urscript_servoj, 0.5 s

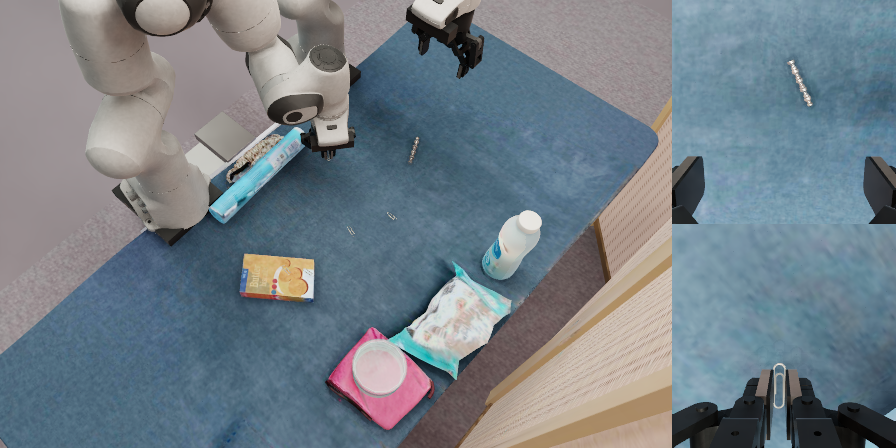R joints 33 8 26 -161 -4 168 57, 177 74 48, -4 2 -100, -64 -76 1, 7. L joints 0 -41 -1 -153 -1 113 45, 335 242 327, 2 0 -100, -100 2 -2, 85. Camera 699 -484 1163, -30 34 -89, 75 66 0
servoj([0.5681, 0.1337, 0.4531, -2.8093, -0.0714, 2.9273, 1.0004]) # right
rq_move(233) # right
servoj([-0.0049, -0.7187, -0.0191, -2.6683, -0.0116, 1.9731, 0.7875]) # left
rq_move(0) # left

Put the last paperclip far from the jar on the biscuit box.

servoj([0.5153, -0.0065, 0.5147, -2.8811, 0.0171, 2.8756, 0.9163]) # right
rq_move(255) # right
